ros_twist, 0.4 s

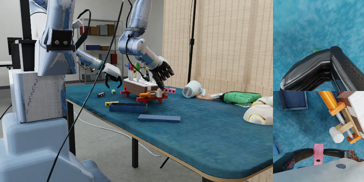R 410 -188 94, 17 -4 -98, 70 71 10, 17, tips -5 98 112, -22 110 142, -25 79 89, -39 79 74, -58 82 68. L 412 283 35, 0 -1 -100, 94 -35 0, 44, tips 5 90 127, 24 127 146, 24 77 86, 39 75 74, 56 75 66. Camera -234 -966 266, 54 82 -18, 84 -55 0

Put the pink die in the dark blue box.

right_twist: {linear: {x: -0.207, y: 0.102, z: -0.014}, angular: {x: 0.22, y: 0.45, z: 0.16}}
right_gripper: {position: 0.000}
right_thumb: {thumb_x: 0.000, thumb_y: 0.000, thumb_z: 0.000}
right_index: {index_x: 0.000, index_y: 0.000, index_z: 0.000}
right_middle: {middle_x: 0.000, middle_y: 0.000, middle_z: 0.000}
right_ring: {ring_x: 0.000, ring_y: 0.000, ring_z: 0.000}
right_little: {little_x: 0.000, little_y: 0.000, little_z: 0.000}
left_twist: {linear: {x: 0.000, y: 0.000, z: 0.000}, angular: {x: 0.00, y: 0.00, z: 0.00}}
left_gripper: {position: 0.042}
left_thumb: {thumb_x: 0.000, thumb_y: 0.000, thumb_z: 0.000}
left_index: {index_x: 0.000, index_y: 0.000, index_z: 0.000}
left_middle: {middle_x: 0.000, middle_y: 0.000, middle_z: 0.000}
left_ring: {ring_x: 0.000, ring_y: 0.000, ring_z: 0.000}
left_little: {little_x: 0.000, little_y: 0.000, little_z: 0.000}
